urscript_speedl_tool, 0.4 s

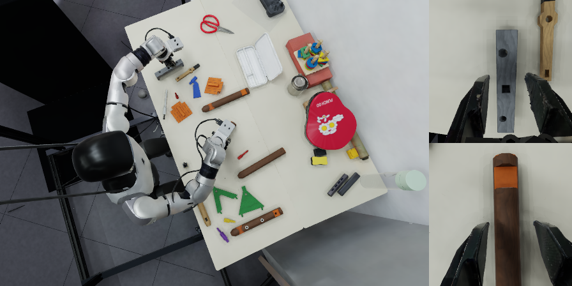R 42 991 214, 29 86 42, 82 0 -57, 43. L -190 974 551, 23 96 14, 53 0 -85, 36. Camera 1040, 0 98 19, 100 0 0

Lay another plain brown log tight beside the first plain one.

speedl(in_tool([0.003, 0.000, -0.002, 0.00, 0.00, 0.00]), a=5) # right
rq_move(119) # right
speedl(in_tool([0.000, 0.000, 0.000, 0.00, 0.00, 0.00]), a=5) # left
rq_move(142) # left
